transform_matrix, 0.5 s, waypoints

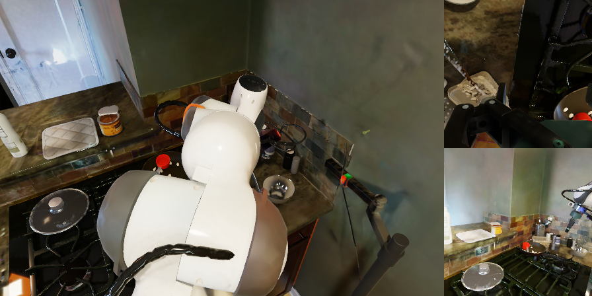R 407 -369 236, 30 -3 -95, -13 99 -8, 88. Camera -199 5 893, 66 -36 -66, -49 -87 -1
matrix: -0.944 -0.128 0.303 0.407 -0.145 0.989 -0.034 -0.369 -0.295 -0.077 -0.952 0.236; gripper: 0.088

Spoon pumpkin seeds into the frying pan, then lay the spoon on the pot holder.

matrix: -0.869 -0.286 0.403 0.486 -0.260 0.958 0.119 -0.529 -0.421 -0.001 -0.907 0.203
